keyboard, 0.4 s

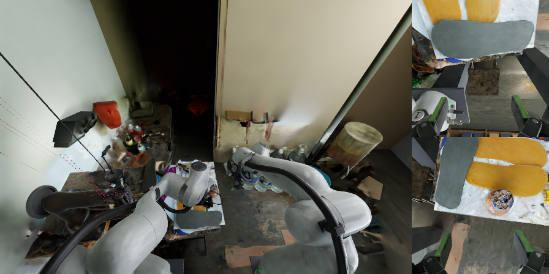R 134 952 543, -50 85 -16, -30 0 95, 85. L -47 924 366, -5 99 -14, 100 5 2, 85. Camera 1160, 0 71 71, 100 1 0

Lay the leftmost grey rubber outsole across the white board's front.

-
